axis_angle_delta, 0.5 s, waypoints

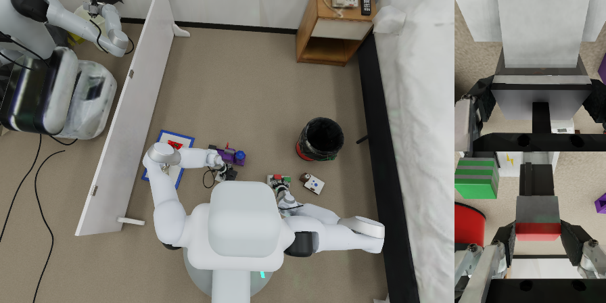R 325 -284 154, 68 0 -73, 2 100 1, 46. L 343 19 59, -15 -40 -91, 94 -34 0, 76. Camera 29 30 1491, 32 1 -95, 5 -100 0

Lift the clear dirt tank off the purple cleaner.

right position: 0.2 0.2 -1.0; rotation: 0.95 -0.31 -0.04 0.6; gripper: 0.1
left position: -0.1 0.0 -0.1; rotation: 0.13 0.51 -0.85 0.2; gripper: 3.5
